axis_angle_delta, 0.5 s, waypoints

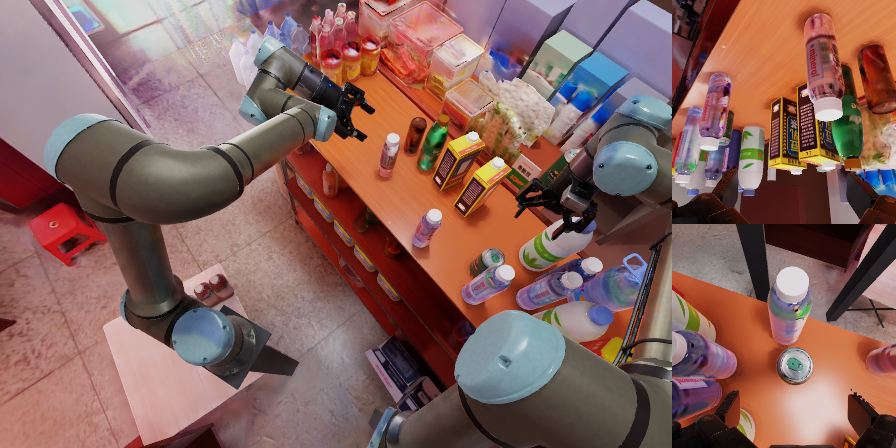R 581 -233 1049, -30 4 -95, 8 100 1, 87. L 646 237 1064, 19 -84 -52, 98 22 0, 87. Camera 63 12 1793, 36 20 -91, 49 -87 0

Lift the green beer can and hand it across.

right position: -0.2 1.4 -6.8; rotation: -0.13 0.98 -0.15 4.9; gripper: 8.8
left position: -10.3 -0.6 2.8; rotation: -0.70 -0.13 0.70 7.4; gripper: 8.8
